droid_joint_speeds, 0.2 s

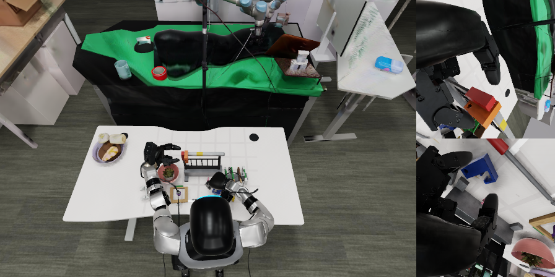R joints -22 -32 38 9 -58 -16 11, 281 -53 46, 1 -1 -100, 48 88 0, 54, tips -10 56 129, -3 120 127, -44 50 62. L joints -53 18 30 58 19 15 -46, 410 123 223, -8 -100 1, -99 9 7, 54, tips -17 -54 127, -18 -119 126, -52 -47 58. Camera -146 11 1138, 57 -3 -82, -7 -100 -1

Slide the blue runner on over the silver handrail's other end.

[-0.01, 0.00, 0.00, 0.02, 0.00, -0.01, -0.01, 0.51, 0.000, 0.000, 0.000, 0.000, 0.000, 0.000, 0.000, 0.000, 0.000, 0.00, 0.00, 0.00, 0.00, 0.00, 0.00, 0.00, 0.40, 0.000, 0.000, 0.000, 0.000, 0.000, 0.000, 0.000, 0.000, 0.000]
